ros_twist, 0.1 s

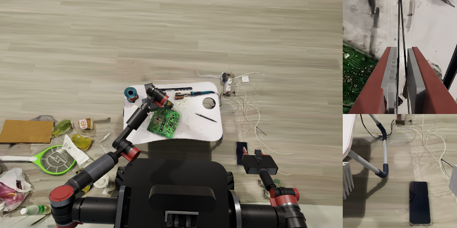R 307 -394 118, 77 2 -64, 1 -100 -2, 70. L 583 158 69, 24 7 -97, 93 29 25, 7. Camera 40 34 1248, 37 0 -93, 4 -100 1

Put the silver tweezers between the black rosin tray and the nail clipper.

right_twist: {linear: {x: 0.000, y: 0.000, z: 0.000}, angular: {x: 0.00, y: 0.00, z: 0.00}}
right_gripper: {position: 0.070}
left_twist: {linear: {x: 0.004, y: 0.021, z: 0.005}, angular: {x: -0.02, y: 0.03, z: 0.06}}
left_gripper: {position: 0.003}
